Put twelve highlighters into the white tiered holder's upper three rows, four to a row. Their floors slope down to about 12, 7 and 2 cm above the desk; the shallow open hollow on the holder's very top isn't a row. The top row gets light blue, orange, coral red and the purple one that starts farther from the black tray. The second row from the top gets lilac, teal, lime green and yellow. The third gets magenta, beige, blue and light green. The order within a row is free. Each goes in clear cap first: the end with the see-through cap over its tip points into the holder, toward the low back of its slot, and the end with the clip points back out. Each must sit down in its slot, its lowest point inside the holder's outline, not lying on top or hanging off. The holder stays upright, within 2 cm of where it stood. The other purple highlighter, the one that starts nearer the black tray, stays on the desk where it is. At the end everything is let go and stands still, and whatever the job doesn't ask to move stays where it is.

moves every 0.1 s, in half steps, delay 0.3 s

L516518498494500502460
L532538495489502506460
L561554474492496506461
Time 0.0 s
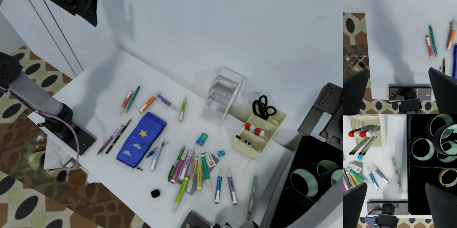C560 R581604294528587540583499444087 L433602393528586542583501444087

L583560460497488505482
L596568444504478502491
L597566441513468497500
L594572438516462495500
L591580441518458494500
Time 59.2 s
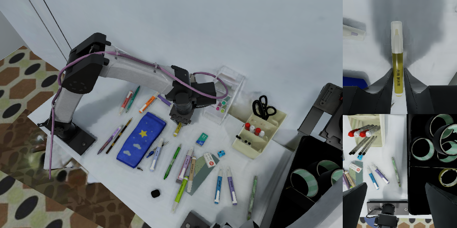C560 R581604294528587540583499444087 L509679341510597523591500458022

hold
hold
L504472499499500493500
L506446498500500487500
L494446482510502484500
L481458466520504487500
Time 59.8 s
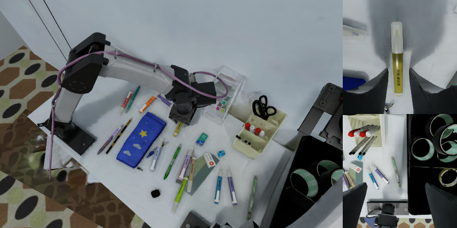C560 R581604294528587540583499444087 L509678341511597524591500458030

L477474462544500478500
L486480460562496466500
L489480476570488463500
L495480494569482461500
L499490508553482471500
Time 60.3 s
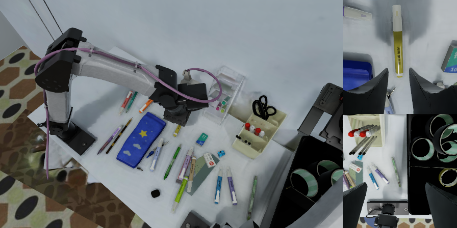C560 R581604294528587540583499444087 L506669336524590536589494455030

L497498512539484479500
L503498513526490487500
L503500508515494493500
L504504505510496497500
L503508500
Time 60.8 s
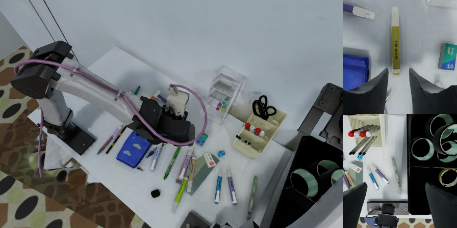C560 R581604294528587540583499444087 L505667332537567564590491458030

L502512496
L502512493
L502514496
L502514499
L502512499
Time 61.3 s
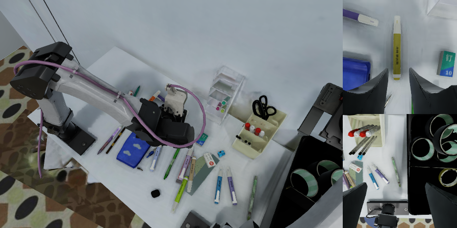C560 R581604294528587540583499444087 L505665334537563568591490460030

L502508499
hold
hold
hold
hold
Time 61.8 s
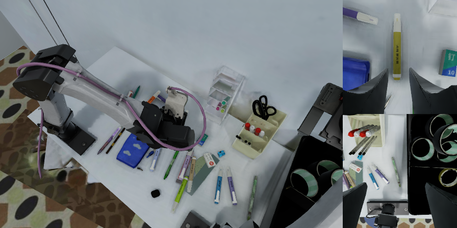C560 R581604294528587540583499444087 L505667333537562569591492459030

L499516498500502503500
L496530498501504507500
L492540499502504512500
L484542500502504516500
L489538499501504514500
L493530498502504512500
L498524497500504510500
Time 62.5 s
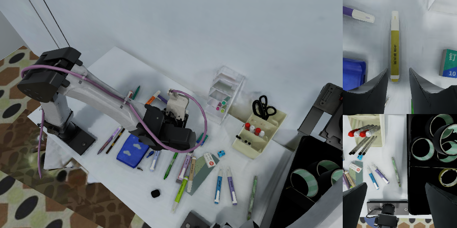C560 R581604294528587540583499444087 L506670333536563569591492459030

L502518496501504507500
L502514496499504506500
L502512496499504506500
L502510496499504506500
L502506496
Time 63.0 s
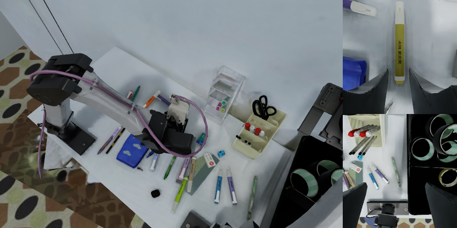C560 R581604294528587540583499444087 L504676333533564570591498459030

L502502496
L503500495
L503500495
L503500495
L503500495
L503500495
L502500496
hold
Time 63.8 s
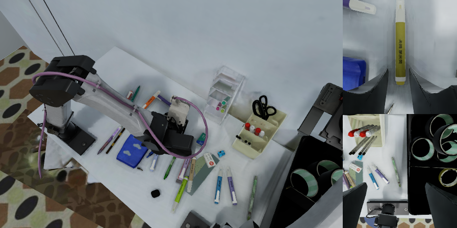C560 R581604294528587540583499444087 L504677333532564570591500458030

hold
hold
L502502499499500498470
L500500500499500498470
L498502501500500500488
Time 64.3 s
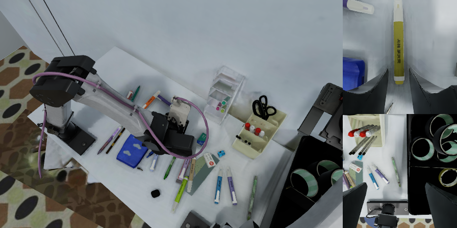C560 R581604294528587540583499444087 L504677333532564570590501457030

L498500501500500500489
L498502501500500500488
L492482503499498496490
L485462504498498491490
L492422509489494476490
L500382513477490462490
L523356494456484448490
L535356477438480442490
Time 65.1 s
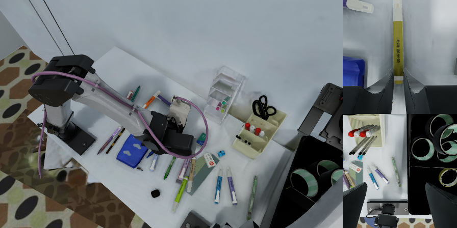C560 R581604294528587540583499444087 L504676332533565568590499457013

L537364466425480444490
L537358460417482443490
L535348457413482441490
L531342455412482440490
L528344452408482442490
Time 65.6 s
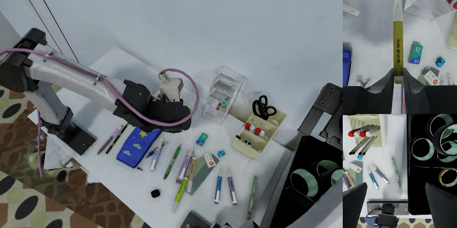C560 R581604294528587540583499444087 L509652329550571550587460470012

L527344453405482445490
L539386475420486456490
L549430497438490470490
L541472513462494484490
L535496515477496493490
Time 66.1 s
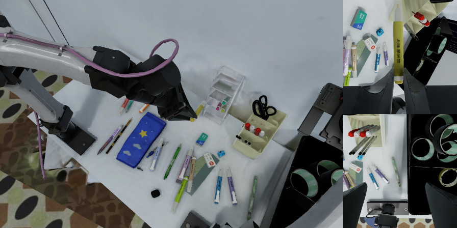C560 R581604294528587540583499444087 L516626321571568519567427510013

L520500509486498496490
L511490507491498495490
L505484506493498495490
L502486506495498497490
L503486508495496497490
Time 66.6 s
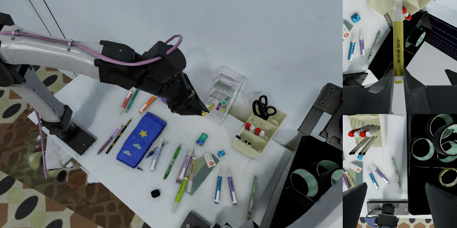C560 R581604294528587540583499444087 L523623322576564509560425526013

L502486509495496497490
L503486508495496497490
L504488505
L501488502
L500490500
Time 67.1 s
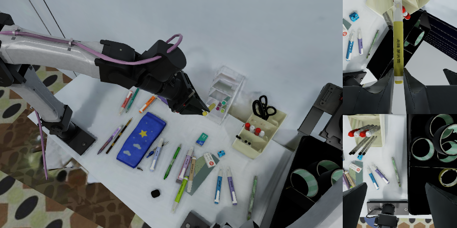C560 R581604294528587540583499444087 L523623323577564509560425528013

L500494500
L500494500
L500496500
L500496500
L500496500
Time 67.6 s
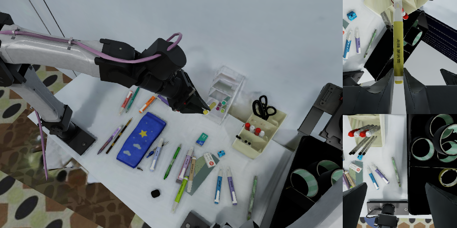C560 R581604294528587540583499444087 L524622323577563508559425530013

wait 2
L506508513501498502490
L511520527502494503490
L521530539502490503490
L526544543502490506490
L529556543503490508490
L530558545503492508490
L531564542503498508490
L529570540503504510490
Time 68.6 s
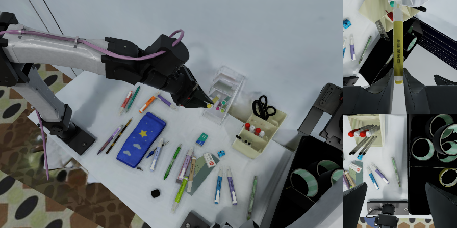C560 R581604294528587540583499444087 L527623329578562512556424533013

L520560525503508510490
L517554515502512509490
L519542511501514504490
L518544514500512503490
L516546510501512504490
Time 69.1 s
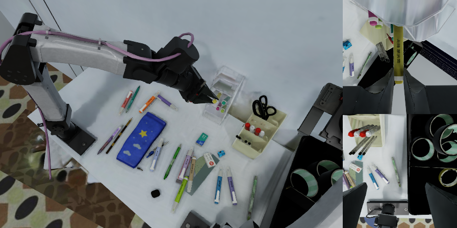C560 R581604294528587540583499444087 L532632338576563515556425534012

L507542502502510506490
L506540501502510506490
L505536503502508506490
L505542506501506507490
L505540506501506507490
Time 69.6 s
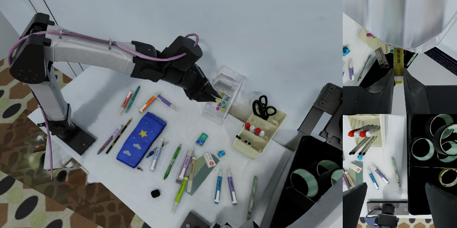C560 R581604294528587540583499444087 L536635341578562511556424533012

L503530498502506506490
L501522492502506503490
L503518490502506503490
L500522490502506506490
L498524491502506506490
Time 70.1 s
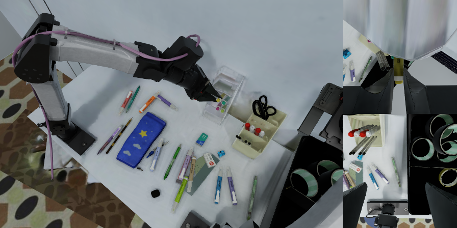C560 R581604294528587540583499444087 L537637343578562510556424533013

L498524491502506506490
L498524491502506506490
L498524491502506506490
L499524493502504506490
L499520496502502506490
L498514497
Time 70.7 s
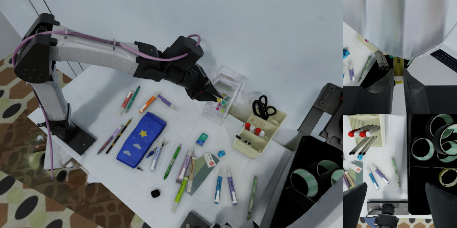C560 R581604294528587540583499444087 L537636342579561509556423532012

L497506500
hold
hold
hold
hold
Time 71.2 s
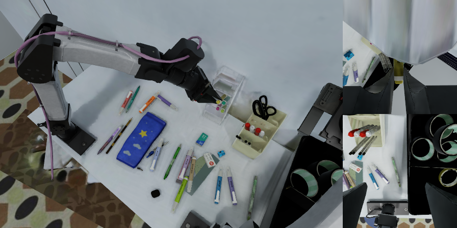C560 R581604294528587540583499444087 L537639342577563509558424530013

L500500500500500500514
L500500500500500500510
L500500500500500500508
hold
hold
hold
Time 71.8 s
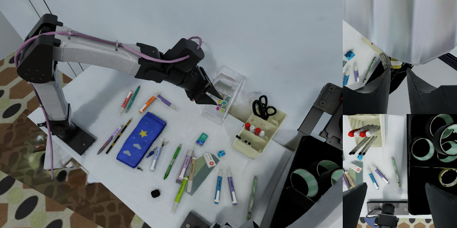C560 R581604294528587540583499444087 L537639342577563508558425530023

L491490482499502498500
L481480466
L478464453503512498500
L474448451508518494500
L480460452519542492508
L482482445528564493508
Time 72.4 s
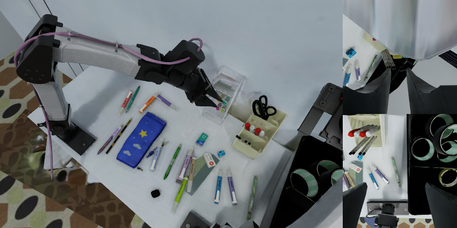C560 R581604294528587540583499444087 L536639339576564507560425529022

L480490436534582491505
L482486432537592486500
L480492429536598481500
L474498429537602479500
L471504431536602474500
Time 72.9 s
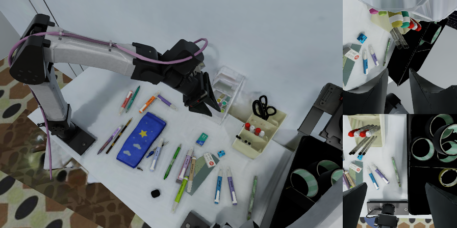C560 R581604294528587540583499444087 L533636329577563491564423500030

L471502434535602467500
L472506436533602461500
L472510438532602460500
L471516434529602456500
L474518431526602452500
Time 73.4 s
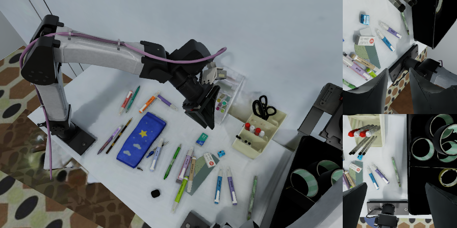C560 R581604294528587540583499444087 L528638317568561459540423450030

L474520431523600446500
L478522433521600443500
L478524433518598440500
L482528432516596436500
L481530431515596435500
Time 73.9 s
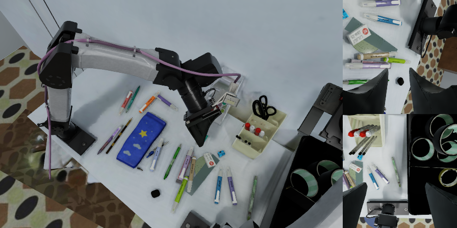C560 R581604294528587540583499444087 L522644306546559434486431429030

L483532430515594435500
L485534430514594430500
L487536432513592429500
L485538436511592430500
L484538438511592433500
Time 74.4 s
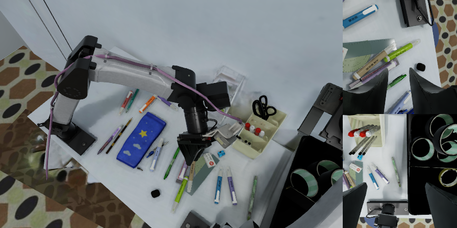C560 R581604294528587540583499444087 L516653292518559421430451448030

L484538444510592436500
L483540450510592436500
L485538458510586441500
L487536467507578448500
L495530478505558461500
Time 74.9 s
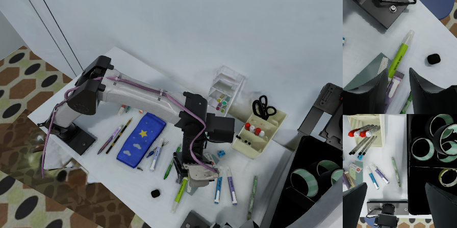C560 R581604294528587540583499444087 L510661279491564424401483497030

L500526487502542473500
L503518495500524484500
L503510498498512491500
L502504496498506497500
L501502494
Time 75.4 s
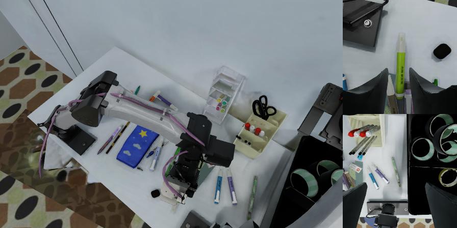C560 R581604294528587540583499444087 L506667274478572434407506537030

L499502496
L499502496
L499502496
L498502497
L498500497
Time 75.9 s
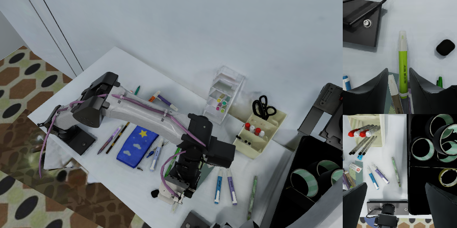C560 R581604294528587540583499444087 L507667274478572435409509541030

L498498497
L498498497
L498498497
L498498497
hold
hold
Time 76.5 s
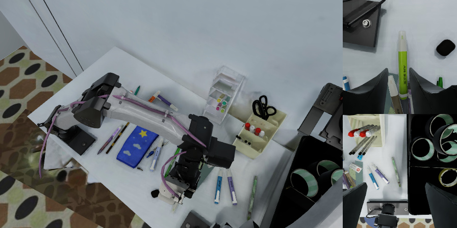C560 R581604294528587540583499444087 L507668274477572435409508541030

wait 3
L497518500502500503500
L494530499503500508500
L493534501503500508500
L496538501503500508500
L497534502503500508500
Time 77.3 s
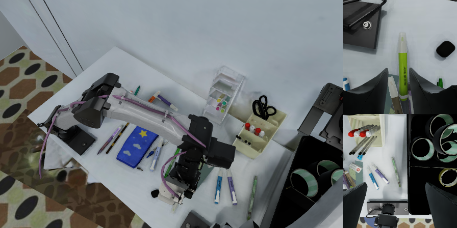C560 R581604294528587540583499444087 L507668273477572434409508541030

L497534502503500508500
L501532502502498506500
L504524499
L504520499502500503500
L503522500
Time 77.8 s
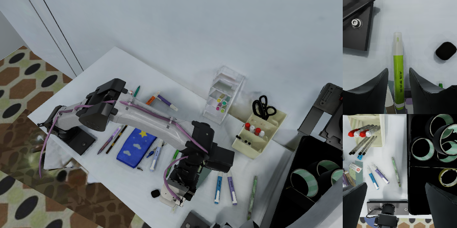C560 R581604294528587540583499444087 L505674273473571435409503542030

L506522501
L506512501
L506506501
L506506501
L506506501
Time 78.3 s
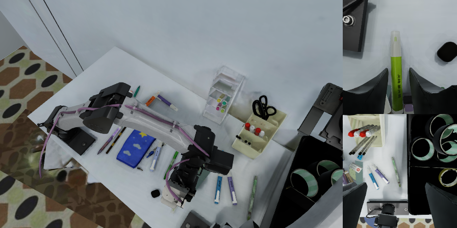C560 R581604294528587540583499444087 L505677273471571436409500542030

L506506501
L506506501
L506502501
L504502502
L504504502
L501502502
hold
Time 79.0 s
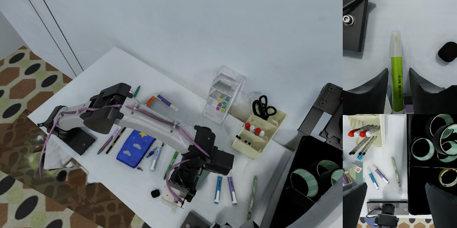C560 R581604294528587540583499444087 L505678273471571436409500542030

hold
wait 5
L500502503501498502470
L500502503501500502470
L497502502501500502486
L500502503501500502486
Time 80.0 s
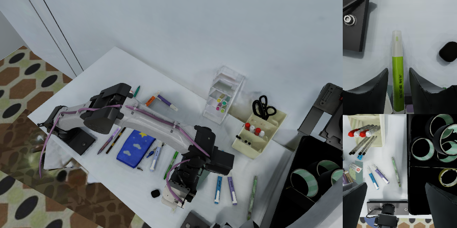C560 R581604294528587540583499444087 L506678273471571436409501542023

L500502503501500502486
L495482504499500498490
L492460503498500494490
L493432523499490493490
L494402541499480493490
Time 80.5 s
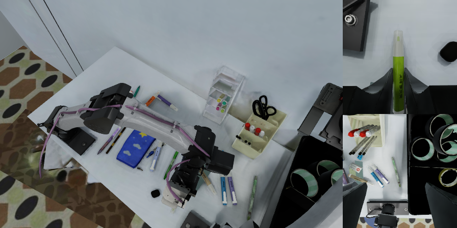C560 R581604294528587540583499444087 L506678273471571436409501542015

L509402554503452500490
L524416565507428509490
L517444573511412524490
L505466570512404534490
L501470568513400533490
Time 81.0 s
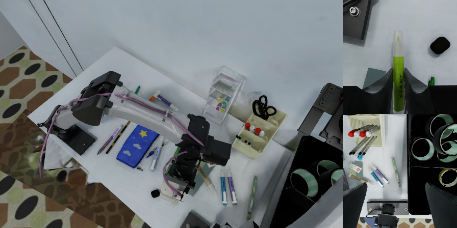C560 R581604294528587540583499444087 L506671279480573435405502530015

L501462568514396530490
L502456570513394523490
L503456572514392517490
L500460574513390513490
L503464574515390509490
